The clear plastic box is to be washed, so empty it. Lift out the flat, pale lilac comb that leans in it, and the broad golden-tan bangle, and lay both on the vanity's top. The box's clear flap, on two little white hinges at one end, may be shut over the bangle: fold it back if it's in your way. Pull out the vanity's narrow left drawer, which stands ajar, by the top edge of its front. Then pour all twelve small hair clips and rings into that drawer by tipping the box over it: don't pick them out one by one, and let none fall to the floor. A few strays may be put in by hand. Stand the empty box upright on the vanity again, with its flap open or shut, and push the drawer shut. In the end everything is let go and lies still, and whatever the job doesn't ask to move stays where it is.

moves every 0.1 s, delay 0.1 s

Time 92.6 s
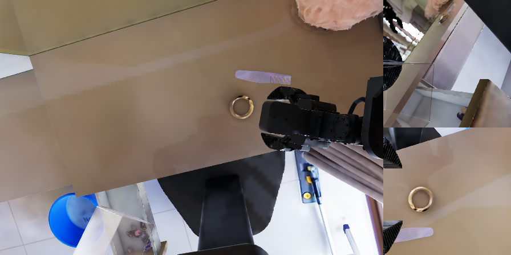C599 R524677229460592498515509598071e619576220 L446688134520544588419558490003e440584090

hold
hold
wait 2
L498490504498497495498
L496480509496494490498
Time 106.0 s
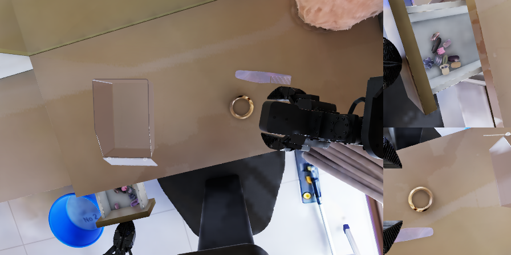C599 R525677229460592498515509598071e619576220 L433724149504582557600500494000e402595107

L486496546507499500500
L484496552508499500500
L486495544507499501500
L488495538506499501500
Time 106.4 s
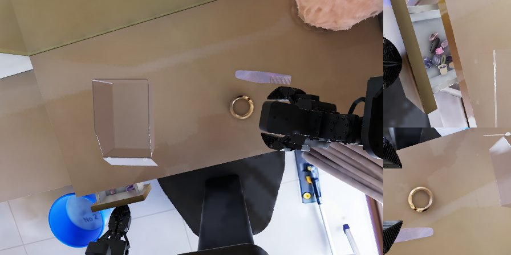C599 R525677229460592498515509598071e619576220 L431724161505579561600499494000e401597109

L489496535505499501500
L489495534506499501500
L489495531505499501500
L490495527505499501500
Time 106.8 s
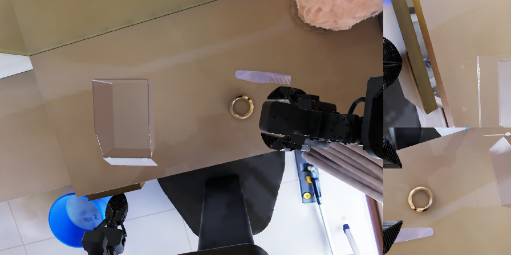C599 R525677229460592498515509598071e619576220 L429724167504578563600499494000e400598110

L491495525505499501500
L492495523504499500500
L492495522504499500500
L491495524505499501500
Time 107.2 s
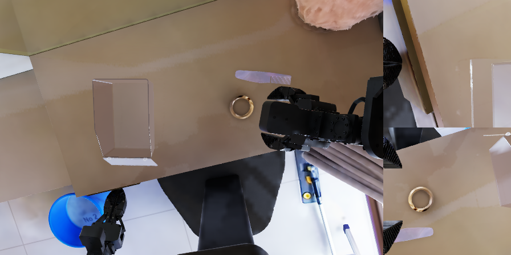C599 R525677229460592498515509598071e619576220 L428725170505577563600499494000e400598111

L490494527505499501500
L490493526505499501500
L491493523505498501500
L491493521505498501500
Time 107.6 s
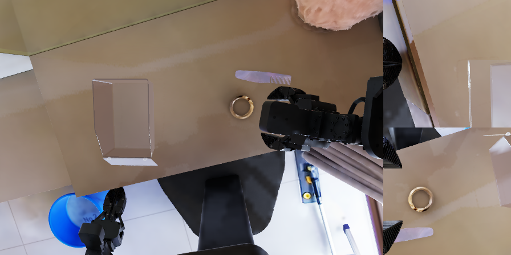C599 R525677229460592498515509598071e619576220 L428725171505577563600499493000e400599111

L491493521505498501500
L492493521505499501500
L492493521505499501500
L492493521505499501500
L492493520505498501500
L492492521505498501500
L492492520505499501500e496502505
L492492520505499501500
L492492520505498501500
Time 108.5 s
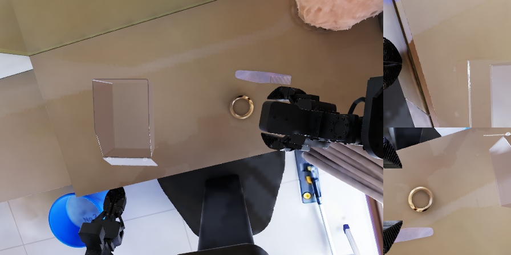C599 R525677229460592498515509598071e619576220 L428725171505577563600499493000e400599112

L491492523505498501500
L490492526505498501500
L490492526505498501500
L490492525505498501500
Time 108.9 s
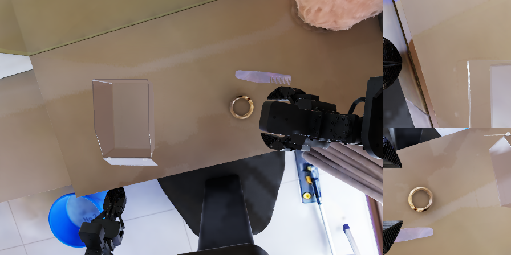C599 R525677229460592498515509598071e619576220 L428725172505577563600499493000e399599112

L490492525505499502500
L490492525505499502500
L490492525506498501500
L490492525506498501500
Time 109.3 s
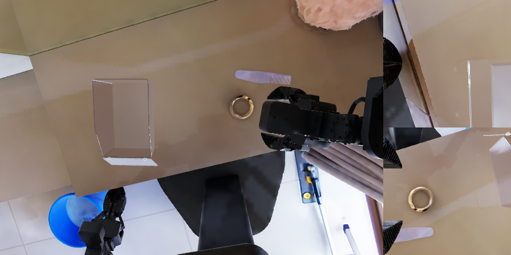C599 R525677229460592498515509598071e619576220 L428726172505578563600499493000e399599112

L490491525506498501500
L490491525506498501500
L490491525506498501500
L495492511506498501500
L500493497506498501500
L503495487504498501500
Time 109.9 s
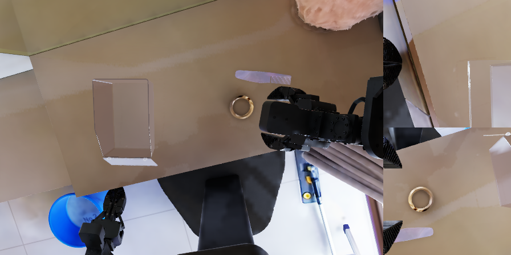C599 R525677229460592498515509598071e619576220 L428725172504576565600499494000e400599112

L504487483501499500521
L504477484500500500521
L505459485500501500540
L507448482500500500540
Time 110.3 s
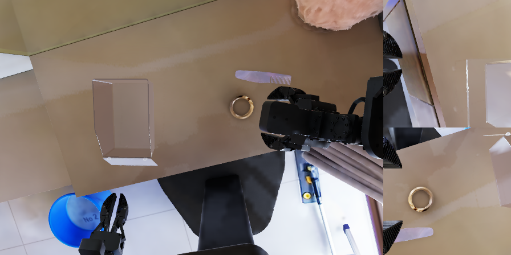C599 R525677229460592498515509598071e619576220 L428718166503574567600501495019e399595109

L507466487500500499535
L505489495500500498520
L500498501501500500509
L499498501
